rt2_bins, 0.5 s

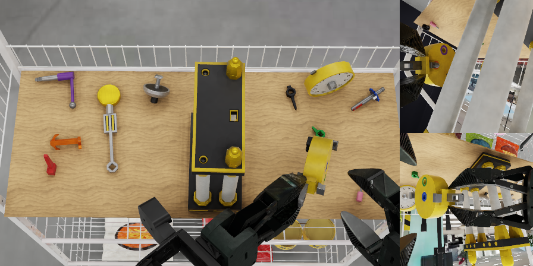R 494 -169 141, 77 53 -34, 36 7 93, 94. L 489 -113 136, 63 -75 -20, 37 6 93, 28. Camera 238 30 1025, 35 0 -94, 1 -100 0

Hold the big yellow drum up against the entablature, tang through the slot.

0 135 131 125 132 131 126 1 128 127 128 128 128 128 255
